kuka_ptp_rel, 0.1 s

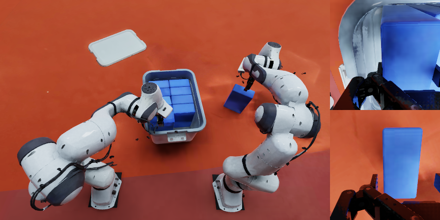R joints -22 12 9 -103 -2 114 103, 598 -536 273, -1 0 -100, 88 -47 0, 87. L joints -19 -24 -25 -143 -17 131 48, 320 46 282, 10 -16 -98, 99 12 8, 71. Camera -179 42 1210, 52 -1 -86, 2 -100 3

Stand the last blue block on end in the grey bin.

R: PTP_REL {A1 0.00, A2 0.33, A3 -0.02, A4 -0.91, A5 -0.07, A6 1.30, A7 0.02}
R: GRIP(87.4)
L: PTP_REL {A1 -0.01, A2 1.24, A3 -0.34, A4 -0.92, A5 0.05, A6 2.16, A7 -0.02}
L: GRIP(31.2)
